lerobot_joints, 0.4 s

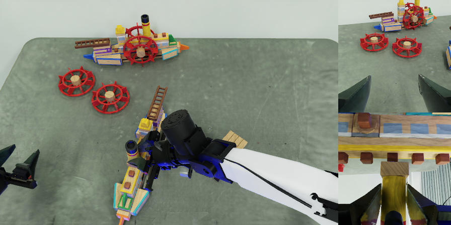R joints 49 94 59 -4 -22 162, 257 83 143, 18 79 -59, -97 22 1, 28. L joints 38 31 25 -22 47 22, 246 331 188, 91 -20 -36, -21 -98 1, 59. Camera -7 -8 715, 57 0 -82, 1 -100 0
{"right_j1.pos": 49.0, "right_j2.pos": 93.8, "right_j3.pos": 59.5, "right_j4.pos": -3.7, "right_j5.pos": -22.5, "right_j6.pos": 162.0, "right_grip.pos": 32, "left_j1.pos": 38.1, "left_j2.pos": 31.2, "left_j3.pos": 24.5, "left_j4.pos": -22.0, "left_j5.pos": 46.9, "left_j6.pos": 22.0, "left_grip.pos": 67}

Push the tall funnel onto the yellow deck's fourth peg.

{"right_j1.pos": 48.9, "right_j2.pos": 94.2, "right_j3.pos": 59.0, "right_j4.pos": -2.1, "right_j5.pos": -22.7, "right_j6.pos": 162.7, "right_grip.pos": 0, "left_j1.pos": 38.1, "left_j2.pos": 31.2, "left_j3.pos": 24.5, "left_j4.pos": -22.0, "left_j5.pos": 46.9, "left_j6.pos": 22.0, "left_grip.pos": 69}
